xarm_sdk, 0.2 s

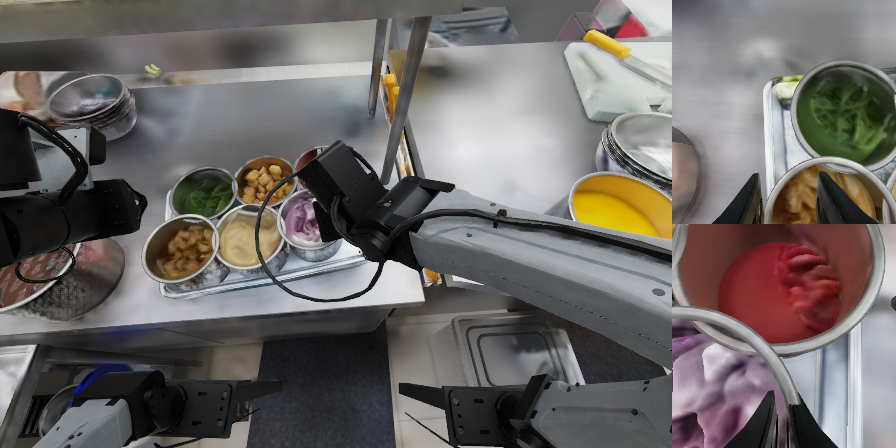R 318 5 116, 59 20 -78, 31 -95 -1, 9. L 267 314 208, 64 13 -76, 21 -98 0, 32. Camera 56 0 551, 47 2 -88, 2 -100 -1
right.set_servo_cartesian([318.4, 4.6, 115.8, -179.5, -38.4, 17.6])
right.set_gripper_position(76)
left.set_servo_cartesian([267.2, 313.9, 208.4, 180.0, -40.8, 11.9])
left.set_gripper_position(277)

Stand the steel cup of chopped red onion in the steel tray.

right.set_servo_cartesian([317.4, -0.2, 104.8, -180.5, -37.7, 17.6])
right.set_gripper_position(0)
left.set_servo_cartesian([267.2, 313.9, 208.2, 180.0, -40.8, 11.9])
left.set_gripper_position(278)
